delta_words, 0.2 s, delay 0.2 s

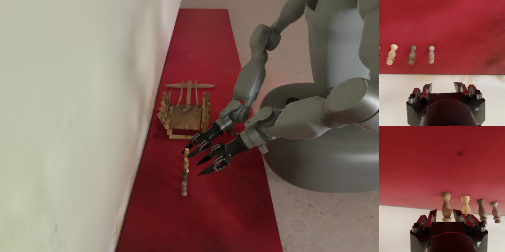R -14 876 1013, -78 47 -42, 48 0 -88, 37. L 40 751 794, -79 62 -5, 7 1 -100, 49. Camera 920, 0 58 81, 100 0 0

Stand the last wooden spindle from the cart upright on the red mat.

R right 8 up 7 away 3 tipaway 0 open 5 L tipaway 0 open 1
